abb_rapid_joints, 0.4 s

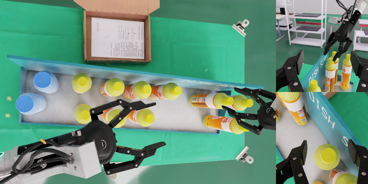R joints 117 -18 -105 79 -50 -45 26, 453 -280 270, 40 47 -79, 77 -64 1, 65. L joints -72 42 47 -54 25 80 17, 411 22 448, 22 -98 0, -98 -22 0, 75. Camera 464 180 889, 2 -26 -96, -3 -96 26
T_ROB_R: MoveAbsJ [117.1,-18.2,-105.1,79.4,-50.5,-45.0,25.8], vmax, fine, tool0;
T_ROB_R: g_MoveTo 64.8;
T_ROB_L: MoveAbsJ [-72.2,42.5,47.4,-53.6,24.8,80.1,17.4], vmax, fine, tool0;
T_ROB_L: g_MoveTo 75.3;

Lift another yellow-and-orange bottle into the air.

T_ROB_R: MoveAbsJ [84.3,-13.0,-90.3,79.1,-8.4,-35.1,-19.1], vmax, fine, tool0;
T_ROB_R: g_MoveTo 74.6;
T_ROB_L: g_MoveTo 76.0;
